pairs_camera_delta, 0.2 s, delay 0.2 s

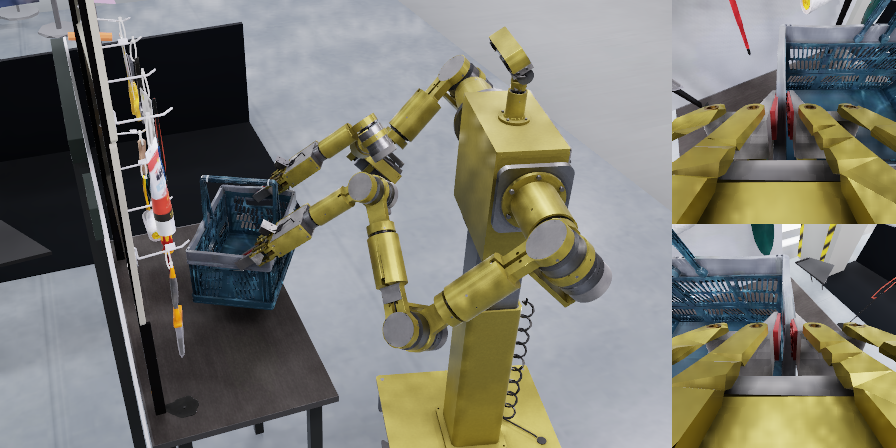R -194 -77 2024, -76 47 46, 16 -55 82, 8. L -208 84 1785, -76 46 46, 16 -55 82, 8. Base. Camera 1283, 0 -83 -56

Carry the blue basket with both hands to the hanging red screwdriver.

R: position x=-10 y=+12 z=-16 rotation rx=-0.2 ry=-3.9 rz=-2.7 grip=-8 | L: position x=+13 y=+13 z=-16 rotation rx=+0.1 ry=-3.6 rz=-2.7 grip=-8 | base forward=+0 left=+0 turn_left=+0.0
